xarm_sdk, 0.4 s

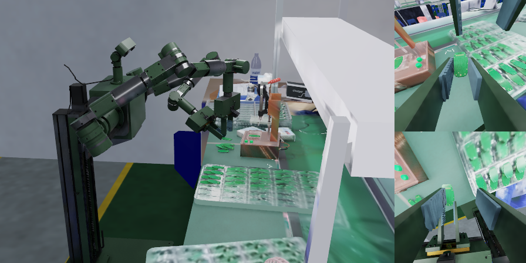R 458 28 175, 0 0 -100, -45 -89 0, 45. L 434 70 134, 79 -35 -51, -45 -89 -9, 21. Camera 519 -1774 824, -10 93 -34, 99 10 0
right.set_servo_cartesian([458.2, 28.4, 175.3, 179.9, 0.0, -26.6])
right.set_gripper_position(445)
left.set_servo_cartesian([434.1, 69.9, 134.3, -169.9, -59.1, -35.3])
left.set_gripper_position(210)

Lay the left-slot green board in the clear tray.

right.set_servo_cartesian([458.2, 28.2, 175.2, 179.8, 0.1, -26.6])
right.set_gripper_position(433)
left.set_servo_cartesian([425.2, 41.5, 137.2, -169.1, -58.8, -38.1])
left.set_gripper_position(194)
